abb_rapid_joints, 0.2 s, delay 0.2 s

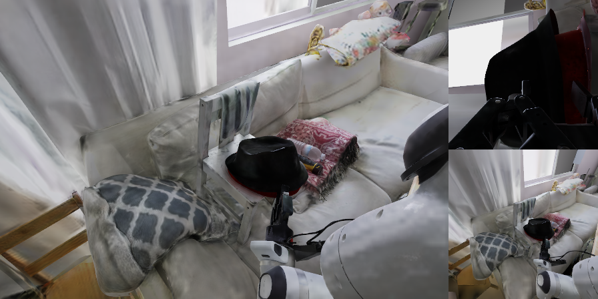R joints 68 82 -13 -89 -56 84 85, 438 165 272, 48 -85 19, 27 -7 -96, 46. Camera 262 567 847, 53 -51 -68, -73 -68 -6
MoveAbsJ [67.6,81.8,-13.1,-88.8,-55.6,83.9,84.8], vmax, fine, tool0;
g_MoveTo 45.7;

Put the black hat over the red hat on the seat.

MoveAbsJ [66.9,71.9,-9.6,-96.0,-54.6,90.1,85.2], vmax, fine, tool0;
g_MoveTo 46.3;
